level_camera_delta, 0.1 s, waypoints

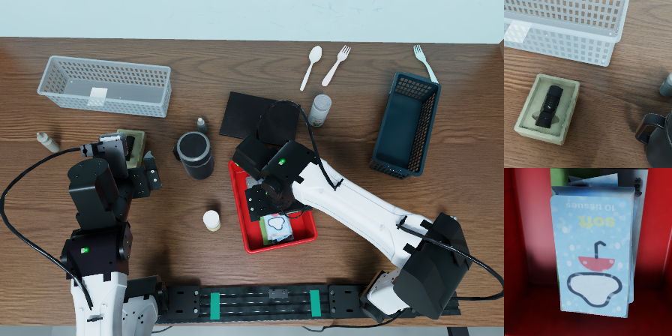R 66 755 194, 0 100 -1, 98 0 20, 83. L -242 654 266, -11 55 83, 99 -1 13, 92. Camera 891, 2 93 36, 100 -2 0

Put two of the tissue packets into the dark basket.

R505504500502499500499 L493497497501495502501
